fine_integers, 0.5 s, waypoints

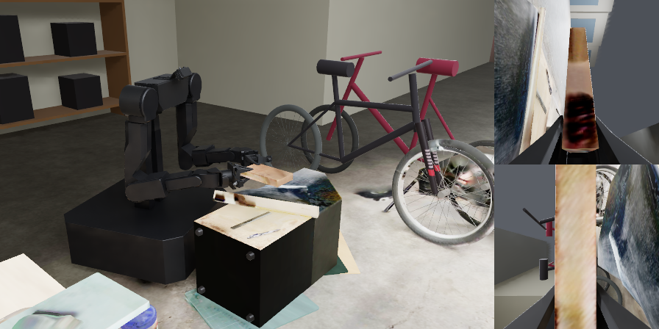R 405 -28 129, 72 69 -1, -1 -1 -100, 31. L 414 44 128, 64 -77 0, 0 0 100, 31. Camera 982 -1671 802, -32 88 -34, 94 34 0
40498,-2840,12869,-14866,6364,-6317,3062,41437,4436,12825,14987,5423,5467,3069

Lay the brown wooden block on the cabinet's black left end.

40501,-2840,12895,-14859,6356,-6324,5788,41425,4439,12658,14999,5445,5448,0
